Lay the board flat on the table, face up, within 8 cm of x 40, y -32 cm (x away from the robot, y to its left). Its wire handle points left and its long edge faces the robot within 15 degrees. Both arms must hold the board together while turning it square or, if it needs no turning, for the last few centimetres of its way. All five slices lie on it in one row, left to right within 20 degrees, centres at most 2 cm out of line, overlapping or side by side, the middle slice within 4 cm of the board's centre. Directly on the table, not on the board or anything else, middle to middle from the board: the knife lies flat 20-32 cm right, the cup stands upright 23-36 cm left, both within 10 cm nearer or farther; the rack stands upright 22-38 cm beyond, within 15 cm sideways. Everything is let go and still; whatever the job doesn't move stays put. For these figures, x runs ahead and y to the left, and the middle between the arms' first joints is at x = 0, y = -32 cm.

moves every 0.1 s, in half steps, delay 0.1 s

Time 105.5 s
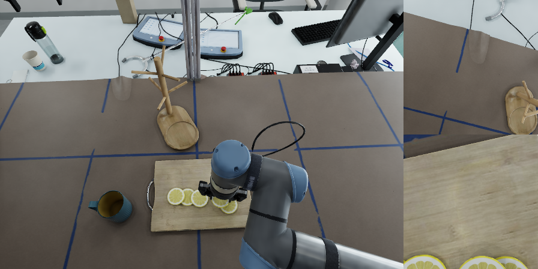C559 R514680293501600500598500482057 L405574376500600500596500530088

R482518497
R487512499
R491508501
R493502501499500502514
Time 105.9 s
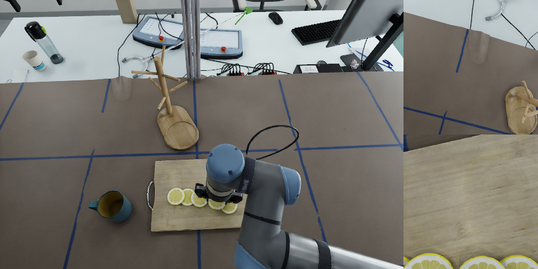C559 R511683293501600500598500482057 L405574376500600500596500530088

R496498500499500502510
R496488500499500502510
R496478500500500500510
R494458500
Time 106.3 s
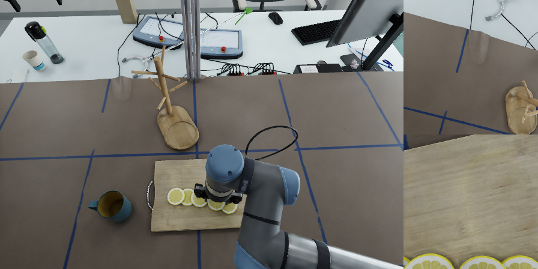C559 R511683292500600500598500482065 L405574376500600500596500530088

R488440497
R472408489500500500521
R459384479500500500521
R445360471499500502521
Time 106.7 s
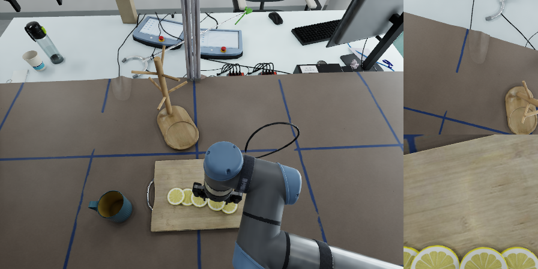C559 R510678291501600500598499482067 L405574376500600500596500530088

R437346463499500502521
R432336461499500502508
R446372469
R445370467
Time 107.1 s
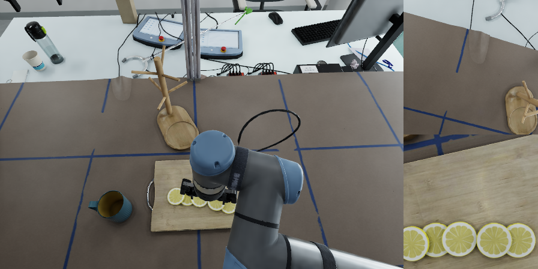C559 R503661288500600500598500482088 L405574376500600500596500530088

R443368464
R437356459
R451382467
R464416477
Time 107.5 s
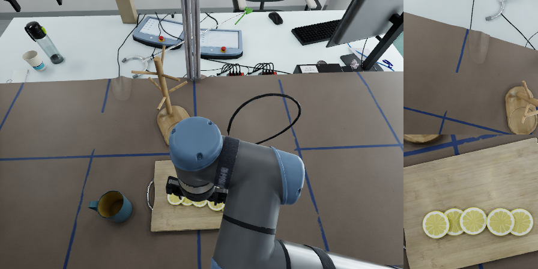C559 R496645283500600499598500482088 L405574376500600500596500530088

R479448487
R490472494
R494484498
R496490498
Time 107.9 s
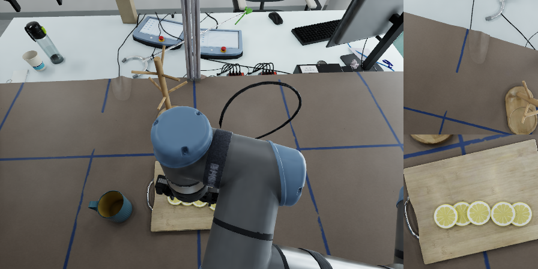C559 R493638281500600499598500482088 L405574376500600500596500530088

R498494499
hold
hold
hold
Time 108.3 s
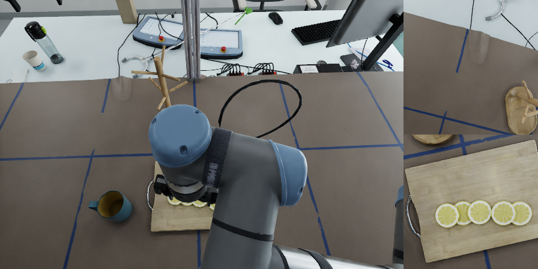C559 R492637281500600499598500482088 L405574376500600500596500530088

hold
hold
hold
hold
